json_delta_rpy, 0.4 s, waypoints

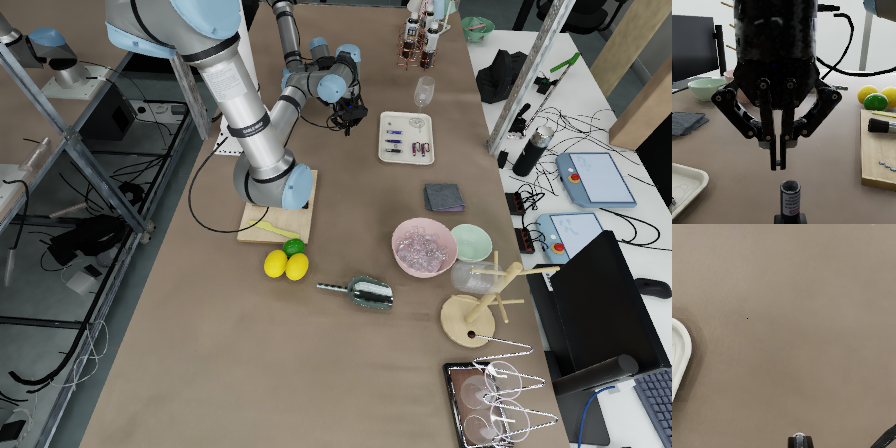R 395 -85 109, 0 0 -100, -94 -33 0, 7. L 349 22 125, 30 -89 -35, -95 -32 0, 12. Camera 417 -1132 1011, -3 57 -82, 100 6 0

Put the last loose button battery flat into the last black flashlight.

{"right": {"position": {"x": -34.3, "y": 80.2, "z": 78.0}, "rotation": {"roll": 0.1, "pitch": -0.1, "yaw": -0.3}, "grip": 0.00}, "left": {"position": {"x": -0.1, "y": -0.4, "z": 0.1}, "rotation": {"roll": -0.3, "pitch": 0.0, "yaw": 0.1}, "grip": 0.00}}
